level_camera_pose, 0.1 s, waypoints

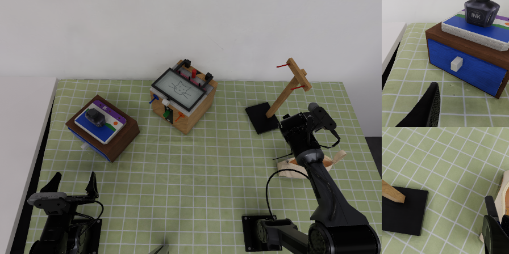R 414 651 298, 54 79 29, 45 1 -89, 8. L -300 703 165, -1 21 98, 100 -6 2, 100. Camera 851, 7 90 44, 100 -7 0
R604663325554579529545501411008 L425676291499521598600494502100

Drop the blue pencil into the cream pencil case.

R619666314558580513523500403003
